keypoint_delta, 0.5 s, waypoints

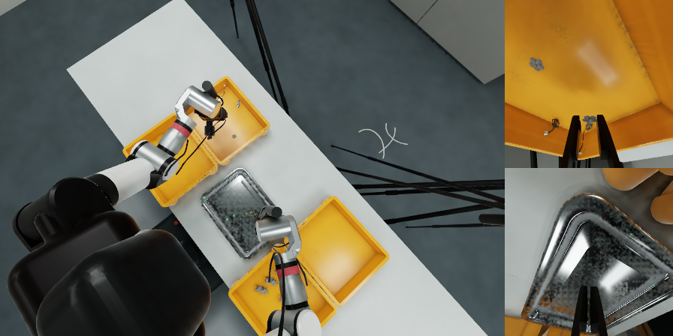R 37 963 -41, 0 100 0, -35 0 -94, 3. L -171 950 417, -1 100 -1, -100 -1 1, 19. Camera 1019, 0 98 18, 100 0 0

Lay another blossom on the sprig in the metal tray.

R500500500499500495502500504 L501492496508500505496500503
